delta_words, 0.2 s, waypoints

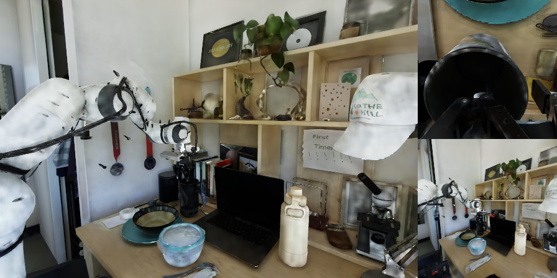R -134 358 1029, 1 100 0, -77 1 63, 50. Camera 515, 0 12 99, 100 0 0

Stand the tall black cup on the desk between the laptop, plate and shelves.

R left 2 up 4 tipleft 1 close 1
